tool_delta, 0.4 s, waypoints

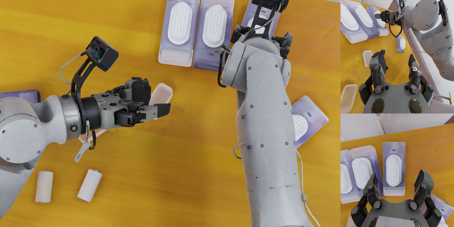R 195 929 399, 21 77 60, 94 0 -33, 104. L -26 806 221, 89 36 29, 46 -68 -57, 60. Camera 996, 0 97 24, 100 0 0

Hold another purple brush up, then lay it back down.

R482503527500500500500 L500500500500500500501
